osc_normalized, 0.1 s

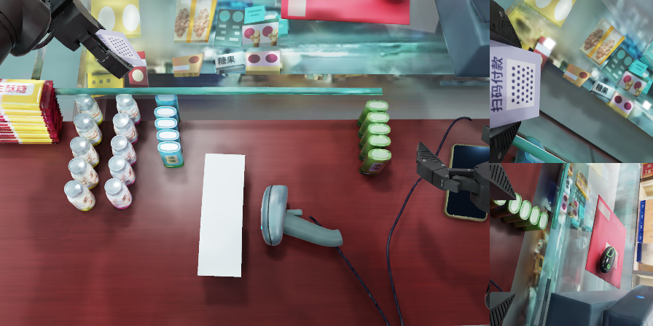R 483 -350 146, 79 21 -58, 26 -97 0, 108. L 665 212 106, 19 -28 -94, -82 -57 0, 88. Camera 149 2 868, 37 -3 -93, -1 -100 2

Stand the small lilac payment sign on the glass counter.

[0.000, 0.000, 0.000, 0.000, 0.000, 0.000, -1.00, 0.000, 0.000, 0.000, 0.000, 0.000, 0.000, -0.44]
